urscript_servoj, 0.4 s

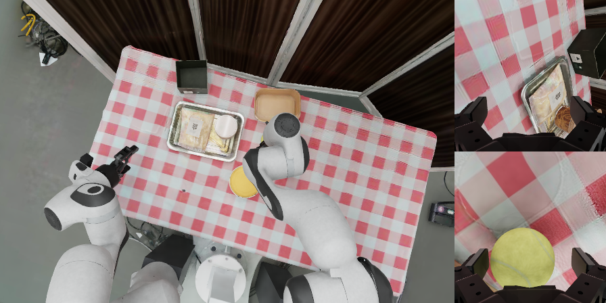R joints 16 35 8 -106 -5 141 106, 584 12 44, -1 2 -100, -84 55 2, 85. L joints 42 -13 -10 -160 -84 147 -10, 389 433 156, 62 -21 -76, 71 -24 66, 85. Camera 379 113 1309, 10 3 -99, 29 -96 0
servoj([0.2878, 0.6169, 0.1326, -1.8532, -0.0936, 2.4599, 1.8416]) # right
rq_move(1) # right
servoj([0.7385, -0.2235, -0.1746, -2.7864, -1.4640, 2.5646, -0.1696]) # left
rq_move(1) # left

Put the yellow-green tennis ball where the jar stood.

servoj([0.3014, 0.6489, 0.1172, -1.8147, -0.1107, 2.4513, 1.8536]) # right
rq_move(135) # right
rq_move(0) # left
